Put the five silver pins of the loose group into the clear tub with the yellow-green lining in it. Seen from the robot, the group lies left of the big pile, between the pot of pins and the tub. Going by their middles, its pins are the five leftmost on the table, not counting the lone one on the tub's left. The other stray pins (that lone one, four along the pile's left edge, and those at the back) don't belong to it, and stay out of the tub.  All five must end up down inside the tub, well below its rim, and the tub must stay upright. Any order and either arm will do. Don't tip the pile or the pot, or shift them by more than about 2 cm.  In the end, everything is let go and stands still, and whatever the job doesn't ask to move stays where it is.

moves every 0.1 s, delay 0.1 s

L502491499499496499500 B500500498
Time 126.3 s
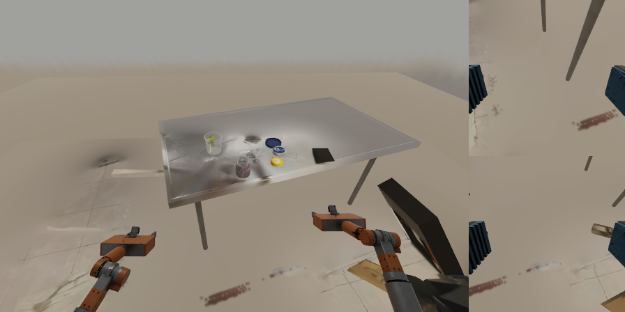C537 R600688389502566575600498499088e606653255 L403700372498565576600503500088e401656238 E500537

R499503498 L505484498497493498500
R499503498 L510472498496488497500
R499502499 L511463497495484496500
L515460498495484494500
L514460498495484495500
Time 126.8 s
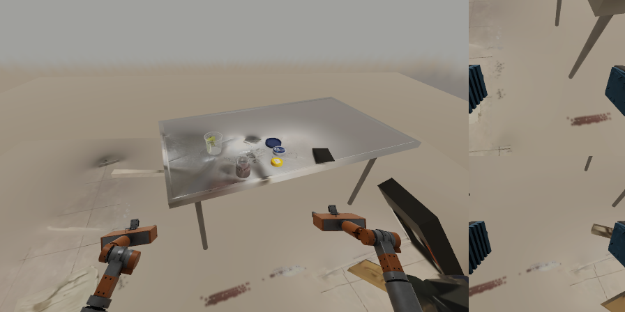C537 R600688389502566575600498499088e606653255 L406687370486572568598500521088e417655245 E500537

L514460499494484495500
L514459499495484495500
L514458499495484495500
L514460499495484495500
L514459500495484496500
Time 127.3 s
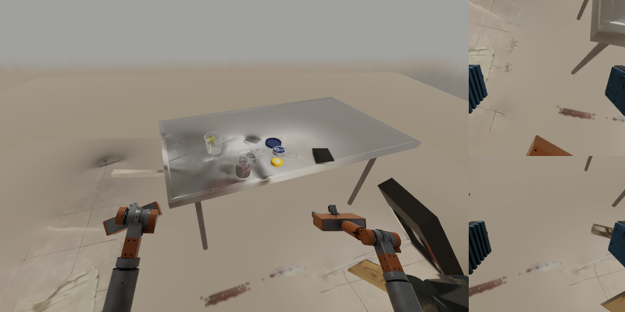C537 R600688389502566575600498499088e606653255 L412663368472581551585497553088e440646266 E500537

L514460499495484496500e517475542
L513459499495483495500e510474543
L511458499495484496500
L512458500495484496500
L513459499495484496500e506466540
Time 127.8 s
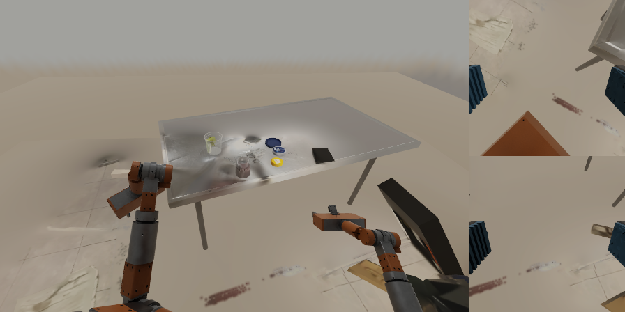C537 R600688389502566575600498499088e606653255 L418644366466588533566498575088e449633285 E500537

L510467499496488497500e497475532
L506475501498491498500
L503488501499495499500
L501497501e497499504
hold
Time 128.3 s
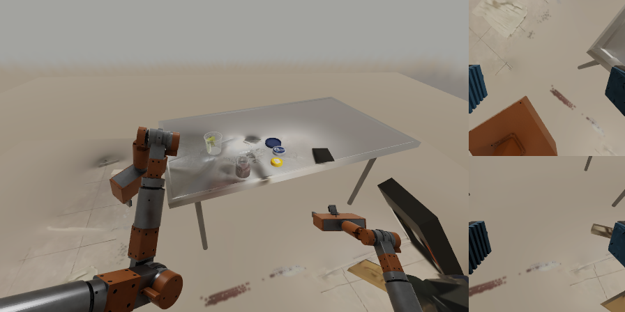C537 R600688389502566575600498499088e606653255 L422631366465591522553500585088e451621298 E500537

hold
hold
B505500497
B510500495
B515501493
B518501492
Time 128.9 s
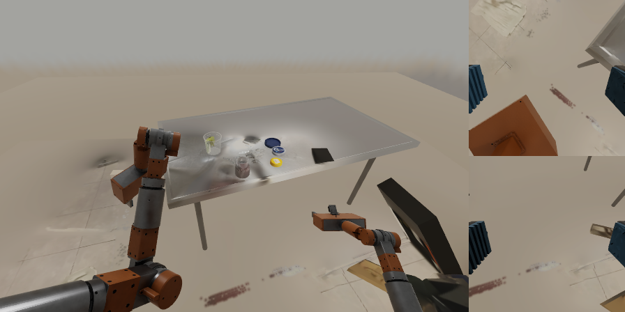C537 R600688389502566575600498499088e606653256 L423631367466591522553500585088e451621299 E500537

B519501492
B519501491
B519501491
B518501491
B518501491
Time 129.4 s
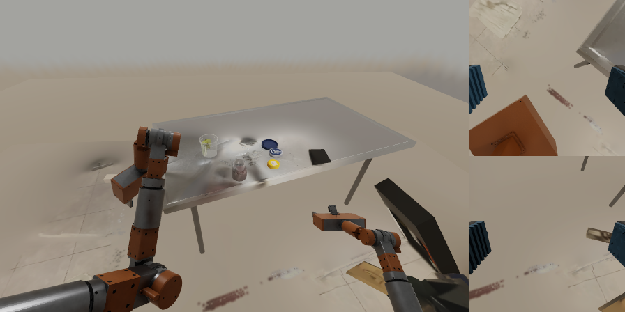C537 R601687392501566575600498499088e606652259 L423629369466591522553500585088e452620301 E500537

B518501491
B518501491
B519501491
B519501491
B519501492
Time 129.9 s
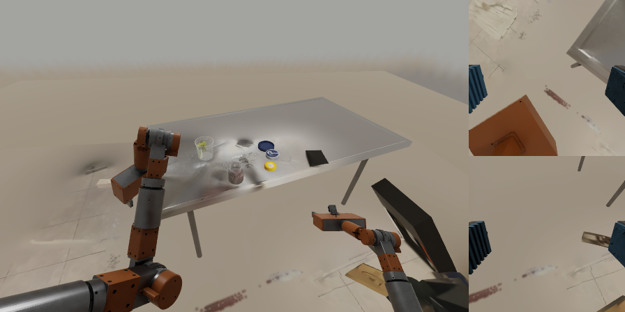C537 R600685388501566575600498500088e607649255 L423627364465591521552500585088e452618296 E500537

B519501492
B518501492
B518501491
B518501491
B519501491
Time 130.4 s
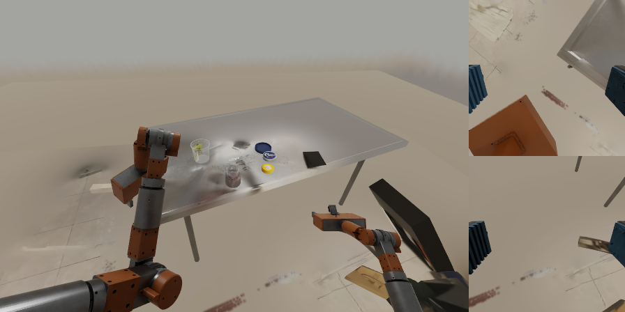C537 R599689391501566575600498500088e605653258 L422631368466591522553500585088e450622300 E500537

B519501491
B519501491
B519500491
B518500491
B518500491
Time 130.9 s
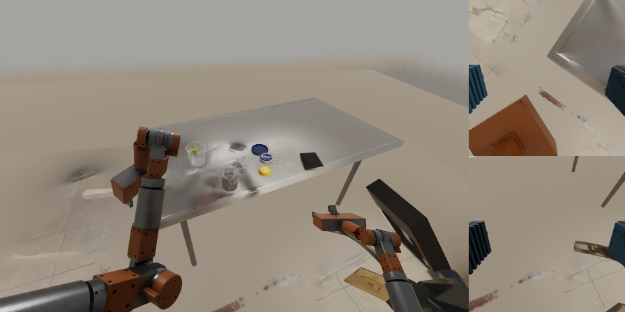C538 R599689387502566575600498498088e603654254 L421632366466591522554500584088e449622298 E500537

B518500491
B519500491
B519499491
B519499492
B519499492
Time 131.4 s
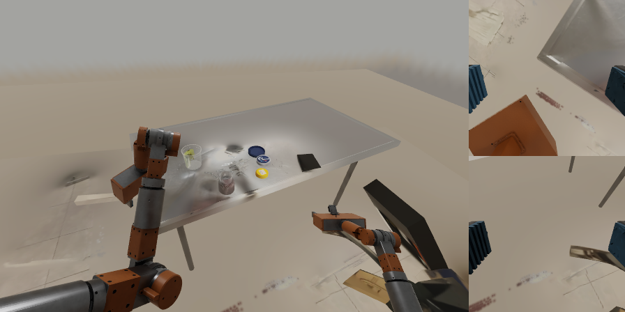C537 R599687392501566575600498500088e606652259 L422630367465591521552500586088e451620300 E500537

B519499492
B518500491
B518500491
B518500491
B519499491
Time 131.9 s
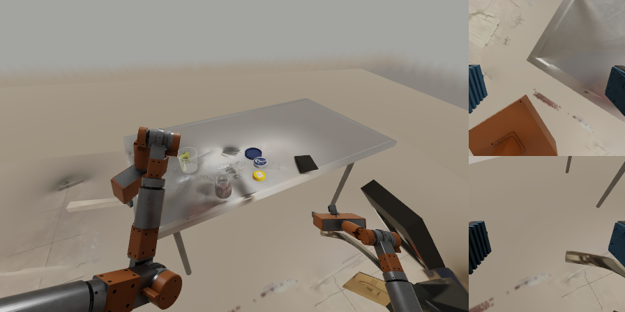C538 R598689387502566575600498499088e603654253 L420632364466591522553500585088e449622296 E500537

B519499491
B519499491
B519499491
B519500491
B519500491
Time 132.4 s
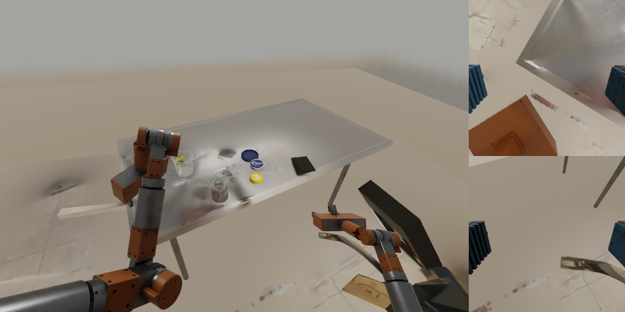C537 R598692389501566575600498500088e604656255 L421634365466591522552500585088e450625298 E500537

B519500491
B519499491
B518499492
B518499492
B518499491
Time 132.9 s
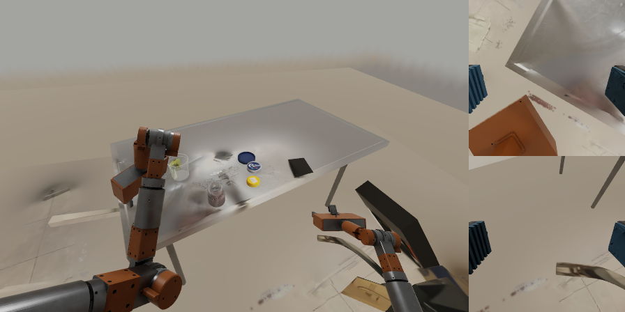C537 R597689389502566575600498499088e602653255 L419631367466591522553500585088e447622299 E500537

B519500491
B519500491
B519500491
B519500491
B519499491
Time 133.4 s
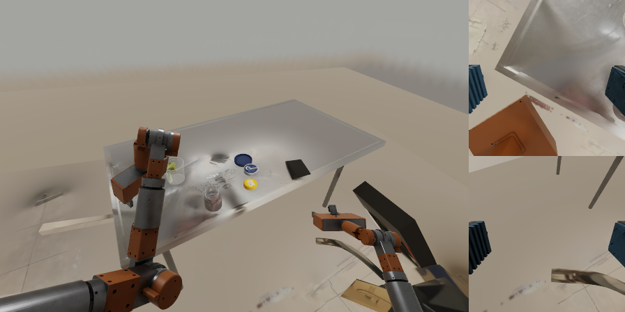C537 R602686392501566575600498500088e608651259 L425629369465591522552500585088e454619301 E500537

B519499491
B519499491
B519499491
B518500492
B518500492
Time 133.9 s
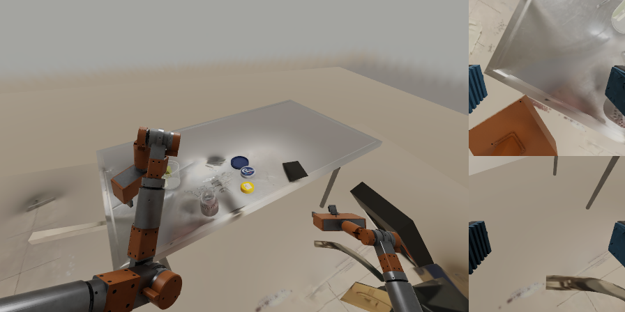C537 R596688388503566575600498498088e599653255 L418631368466591522554500584088e445621300 E500537

B518500491
B519500491
B519499491
B519499491
B519499491
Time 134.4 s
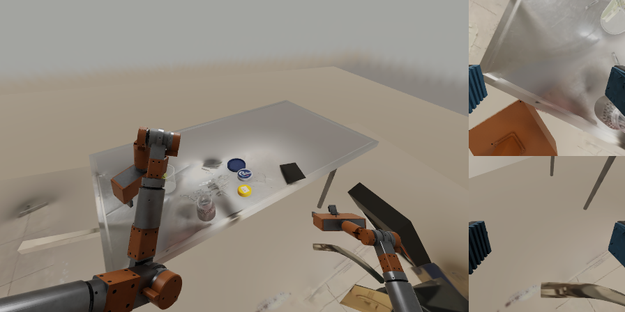C537 R598689389503566575600498498088e601654256 L420632370466591522554500584088e448622301 E500537

B519500491
B519500491
B519500491
B519500492
B519499491
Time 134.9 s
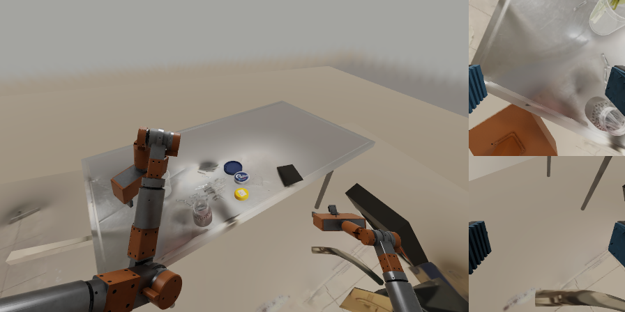C538 R599690391501566575600498500088e606654258 L422632366465591521552500585088e451623299 E500537

B519499491
B519499491
B519500491
B519500491
B518500491
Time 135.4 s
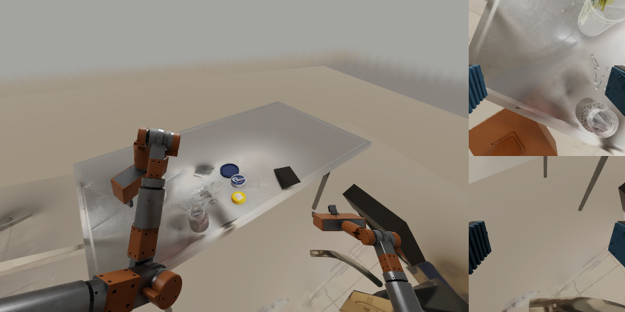C537 R598688388502566575600498498088e602653255 L420631367466591522554500584088e448621299 E500537

B518500492
B518499492
B519499491
B519499491
B519500491
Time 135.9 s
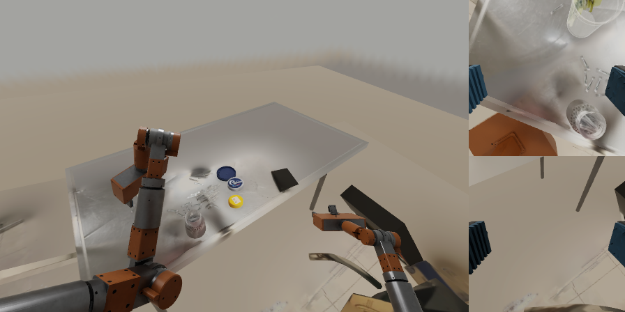C537 R600686393502566575600498499088e605651259 L422628370466591522553500585088e451619302 E500537

B519500491
B519500491
B519500491
B519500491
B519500491
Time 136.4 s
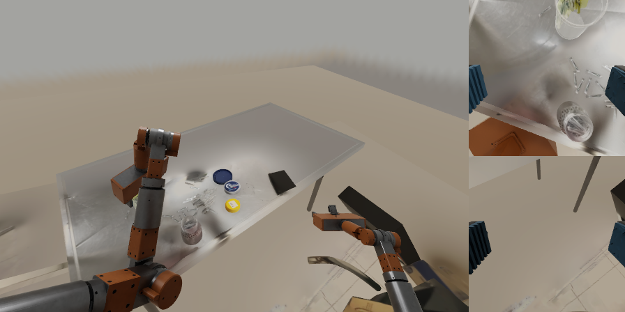C536 R597683393503566575600498498088e601648260 L419626373466591522554500584088e446616305 E500537

B519499491
B519499491
B519499492
B519500492
B519500491
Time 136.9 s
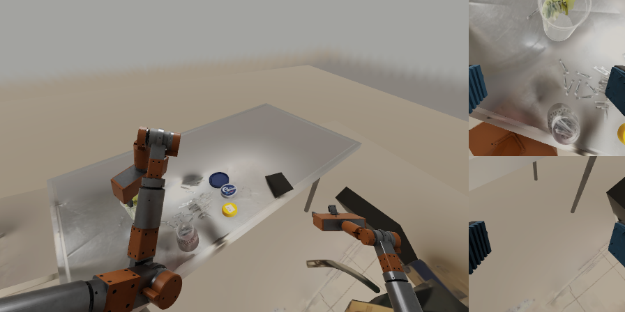C538 R598688389502566575600498499088e603653255 L421630367466591522553500585088e449621299 E500537

B519500491
B519500491
B519500491
B519500491
B514499494
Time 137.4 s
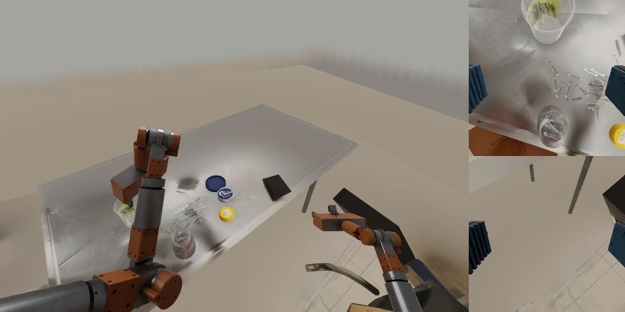C537 R599690389502566575600498498088e603655256 L421633368466591522553500584088e449623300 E500537

B509499497
hold
hold
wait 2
L499506502500499499500e499501500
L496521507499495496500e494504500
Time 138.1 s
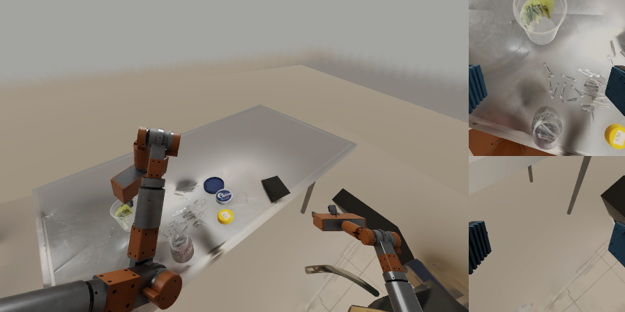C537 R599684389502566575600498499088e605649256 L422627366466591522552499585088e450617298 E500537

L491540511497490493500e488506500
L488556512496485490500e484509500
L487567509496482487500e481510499
L488572504496479485500e480511498
L492570499495477484500e480510498
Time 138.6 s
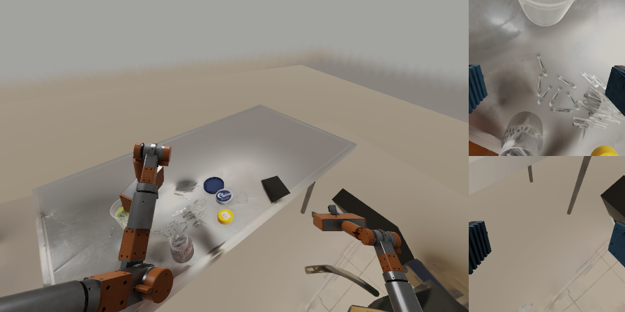C537 R599684389501566575600498499088e605649256 L418655372480598510528496596088e443621298 E500537

L494561495495479485500e482508499
L496546495496482488500e486506499
L498527496497489493500e492503500
L499509498499496498500e497501500
hold
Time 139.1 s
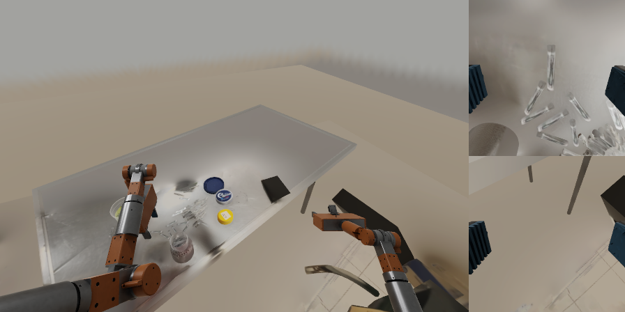C537 R599684389501566575600498499088e605649256 L416680370500600499497501600088e436625297 E500537

hold
hold
hold
L500505500500500500460
L501509500500501500460
L501509500500501500460
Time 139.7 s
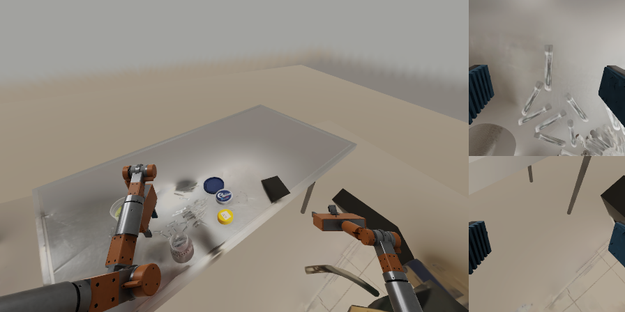C537 R599684389501566575600498499088e605649256 L416681371501600500497500600072e435625297 E500537

L500509501500500500460
L500510500500500500469
L501510500500500500481
L501510500500500500493
L501510500
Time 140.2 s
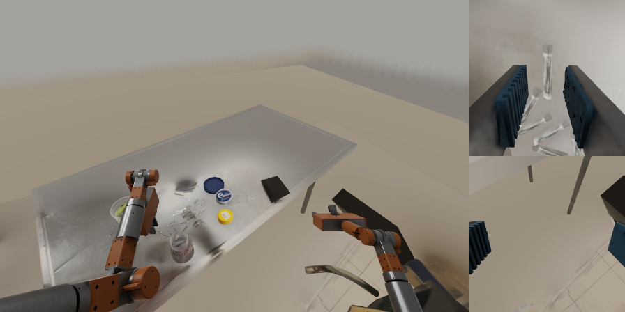C537 R599684389501566575600498499088e605649256 L416686371501600500498500600025e435626296 E500537

L501510500
L500510500
L500509500
L500509500
L500507500
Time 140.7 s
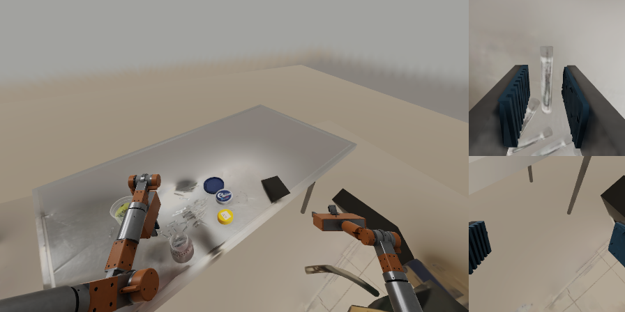C537 R599684389501566575600498499088e605649256 L417691372501600500498500600023e434627295 E500537

L500504499
L500502500499500500482
L500501500500500500482
L500500501501500500491
hold
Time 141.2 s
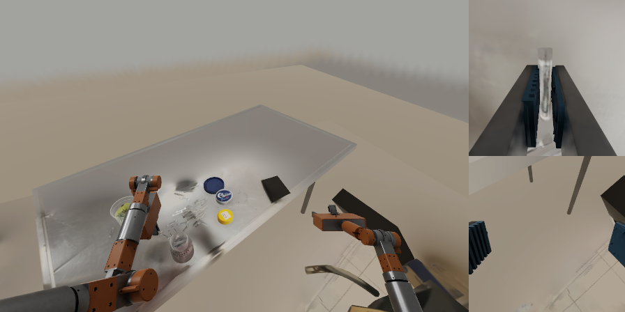C537 R599684389501566575600498499088e605649256 L417692372500600500497500600008e434627295 E500537

hold
hold
L500495500
L500489500
L500479500
L499471501
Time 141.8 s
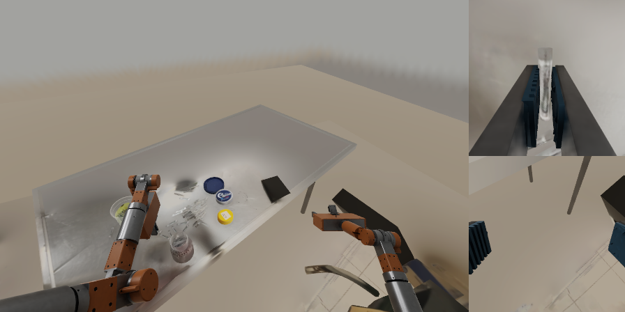C537 R599684389501566575600498499088e605649256 L416690371500600500497500600008e434626296 E500537

L495462504500503500500
L491455505500506501500
L485454509501507502500
L481456511501507502500
L475458513501506502500
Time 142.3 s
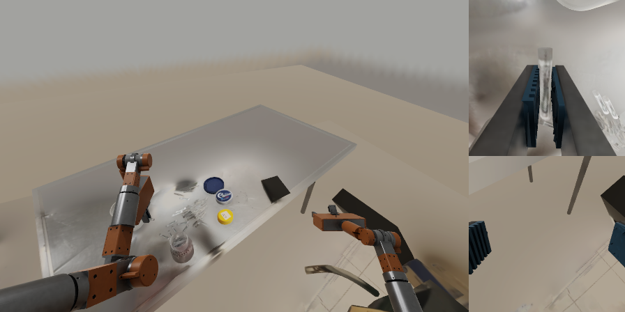C537 R599684389501566575600498499088e605649256 L412668373499600499506501600008e432621303 E500537

L471461514501506502500
L468465516501506502500
L466467517500506501500
L467472515500506501500
L470477514501506502500
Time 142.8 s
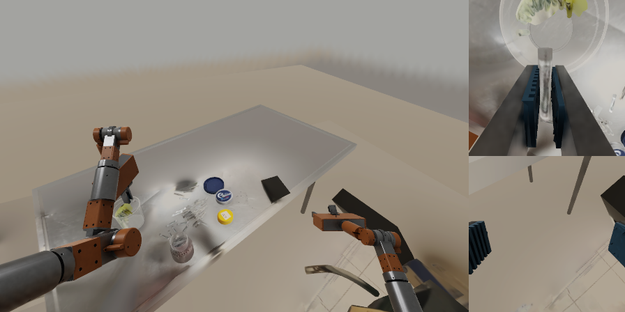C537 R599684389501566575600498499088e605649256 L396649381496600500519500598008e421611313 E500537

L484488507501503502500
L496497502
hold
hold
hold
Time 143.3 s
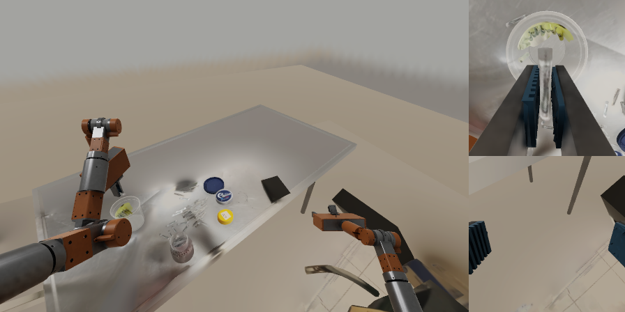C537 R599684389501566575600498499088e605649256 L388644383494600501522500598008e415608316 E500537

L499510501e499503498
L498535504e497511493
L498562503499500499500e496519487
L499575498e495523483
L500570494499500498500e496521484
L500547493e497513489
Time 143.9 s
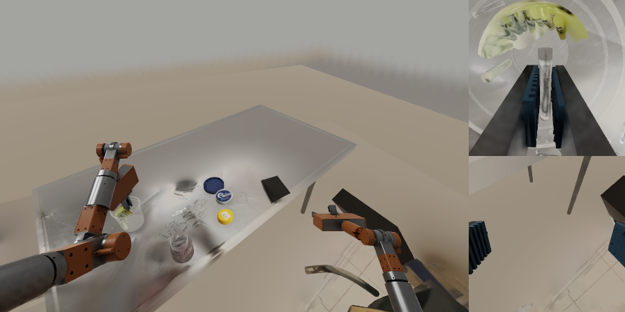C537 R599684389501566575600498499088e605649256 L389671385496600502523499597008e414615311 E500537

L500519496e498505496
L500503499
hold
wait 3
L500506501
L500512502
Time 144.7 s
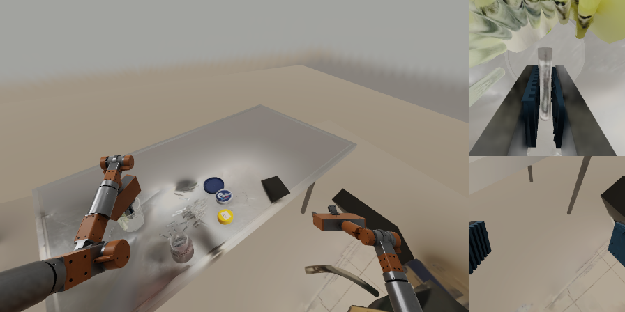C537 R599684389501566575600498499088e605649256 L389680384497600501522500597008e413618308 E500537

L501509501499499500500
L500506500
L500506500
L500503499500500500511
L500500500500500500511
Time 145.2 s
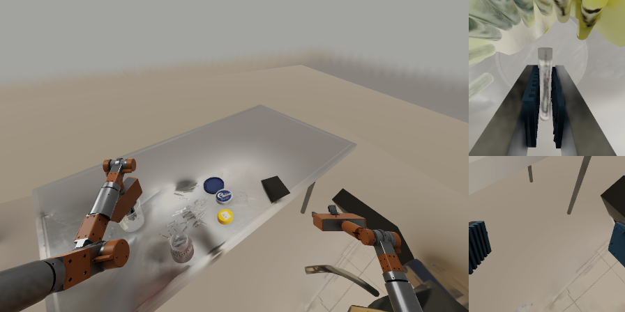C537 R599684389501566575600498499088e605649256 L390684384497600500522500598010e413618309 E500537

L500500500500500500506
hold
hold
hold
L500495500
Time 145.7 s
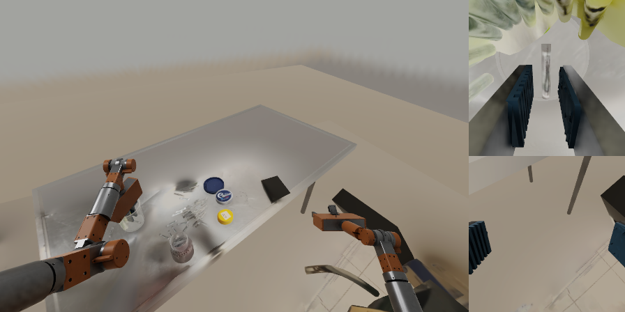C537 R599684389501566575600498499088e605649256 L390684384497600500522500598018e413618309 E500537

L500489500
L500480500
L500473501
L504465500500504500500
L508458498500508499500
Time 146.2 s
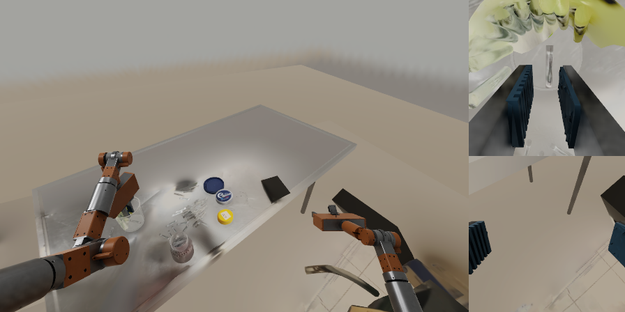C537 R599684389501566575600498499088e605649256 L389674383496600499522501598018e414616310 E500537

L518461494500509498500
L527466489500509498500
L528474489500509498500
L527481489500509498500
L515490494500504499500
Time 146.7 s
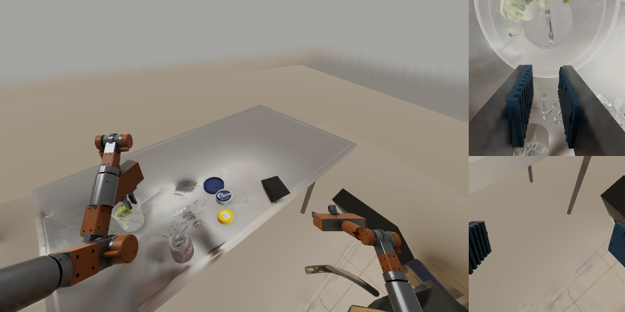C537 R599684389501566575600498499088e605649256 L400656378500600499538501592018e419615311 E500537

L503499499
hold
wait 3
L512521496e508511490
L540568484500501501500e526533465
L562597469e539544445
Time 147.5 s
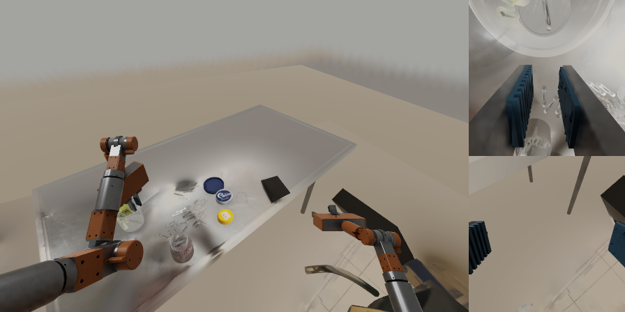C537 R599684389501566575600498499088e605649256 L407662377499600501540500592018e424618307 E500537

L554578467499501499500e532533453
L524533482e514513478
L504506495
hold
hold
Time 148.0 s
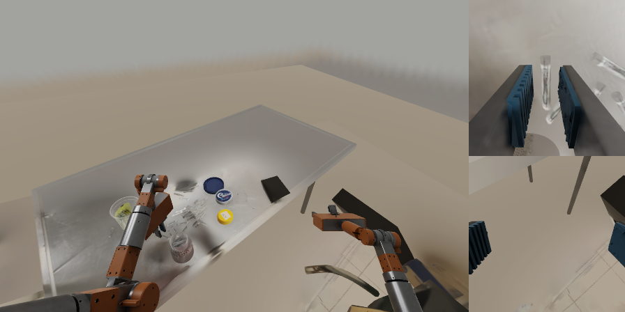C537 R599684389501566575600498499088e605649256 L425687367500600500542500591018e435630292 E500537

hold
L499506499500498500500
L498512498500497500500
L499510497
L500508498
L500509499
L500507499
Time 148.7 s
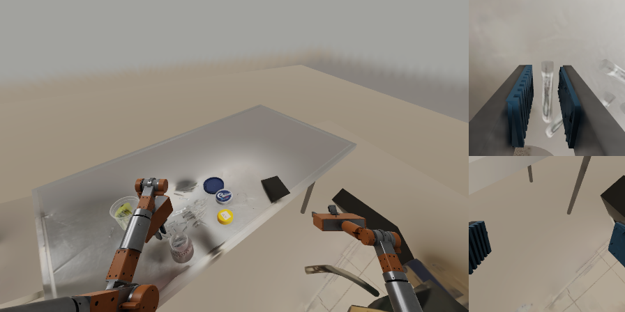C537 R599684389501566575600498499088e605649256 L424691367500600500540500592018e435631291 E500537

L500505500
L500502500500499499487
L500500500499499499487
L499500499500500500495
hold
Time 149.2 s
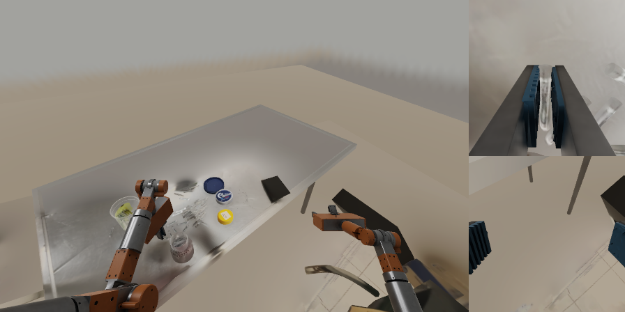C537 R599684389502566575600498499088e605649256 L424692367501600500539500592007e435631291 E500537

hold
hold
L500495500
L501489500
L500478501
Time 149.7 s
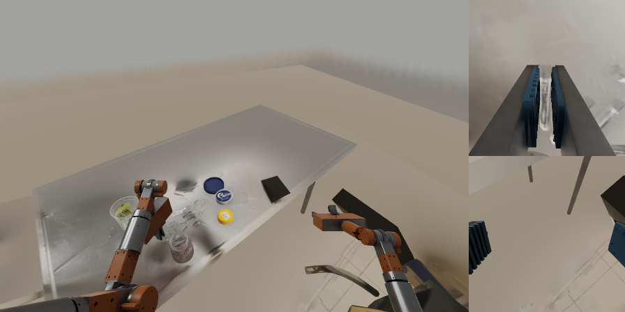C537 R599684389501566575600498499088e605649256 L423691366500600500538500592007e434631291 E500537

L498470501
L491462506501504502500
L484456510502507504500
L474459516503507505500
L468465518503507505500
